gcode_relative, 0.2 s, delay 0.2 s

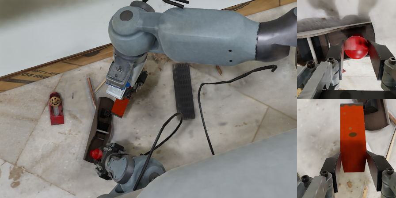R 327 42 94, -17 15 -97, 65 76 0, 34. L 187 169 43, 31 34 -89, -74 67 0, 30. Camera 115 49 1191, 15 -5 -99, -30 -95 0

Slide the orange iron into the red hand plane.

T1 G91 G1 X-2.9 Y3.3 Z-3.4 A0.0 B0.0 C0.0 S0.0
T2 G91 G1 X0.1 Y0.4 Z-1.6 A-0.1 B0.0 C0.1 S0.0
